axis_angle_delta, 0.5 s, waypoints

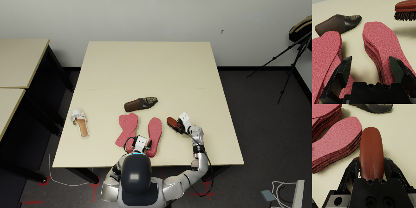R 377 -206 126, 56 53 -63, 67 -74 -3, 43. L 305 -8 103, 87 -32 -38, -39 -92 -10, 71. Camera -108 -47 1121, 55 -3 -84, -3 -100 2

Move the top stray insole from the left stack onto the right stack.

right position: 0.0 0.2 2.1; rotation: 0.32 -0.84 0.44 4.3; gripper: 2.5
left position: 2.0 10.3 0.0; rotation: -0.45 0.01 -0.89 7.0; gripper: 7.2
